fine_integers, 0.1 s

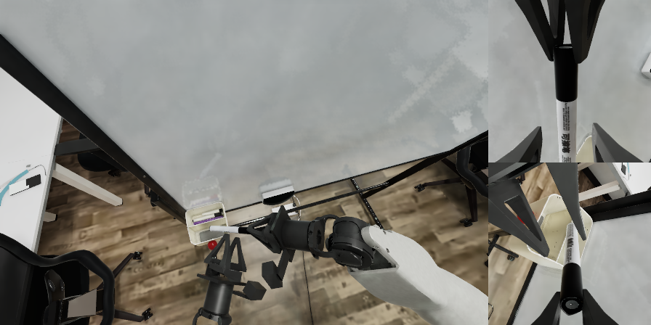R 685 18 1102, 33 71 -62, 62 34 71, 16. L 678 75 1067, 91 -42 0, -25 -53 -81, 36. Base. Camera 624 63 1588, 45 -12 -89, -22 -97 2
68533,1849,110191,11913,25636,13602,1563,67849,7544,106705,-15498,12719,-19330,3640,0,0,0

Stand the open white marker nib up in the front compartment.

68526,1871,110172,11907,25633,13591,0,68911,7178,106802,-15461,12644,-19323,3133,0,0,0
